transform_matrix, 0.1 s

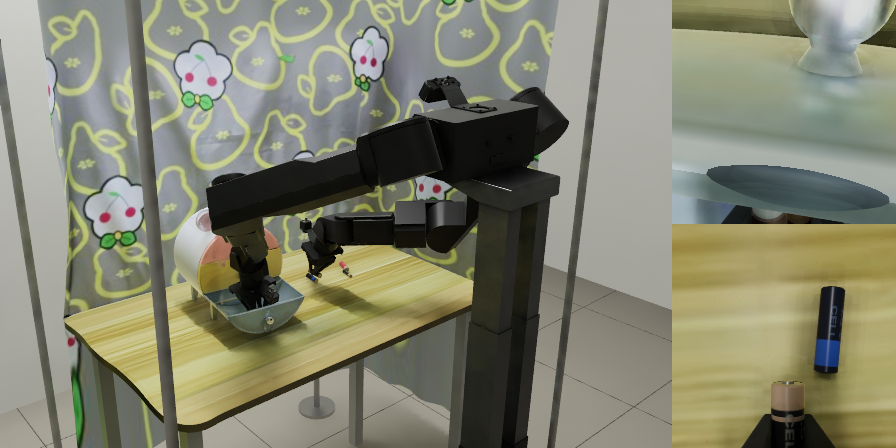R 535 -10 56, 44 -3 -90, -7 -100 0, 13. L 461 232 29, 1 -15 -99, 5 99 -15, 23. Camera -940 1160 878, 72 -61 -34, -65 -76 0
right matrix: 0.895 -0.065 0.440 0.535 -0.060 -0.998 -0.025 -0.010 0.441 -0.004 -0.898 0.056; gripper: 0.013
left matrix: -0.999 0.049 0.008 0.461 0.048 0.988 -0.147 0.232 -0.015 -0.147 -0.989 0.029; gripper: 0.023

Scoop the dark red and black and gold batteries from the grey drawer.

right gripper: 0.000
left matrix: -0.999 0.050 0.008 0.461 0.048 0.988 -0.149 0.231 -0.015 -0.148 -0.989 0.029; gripper: 0.019
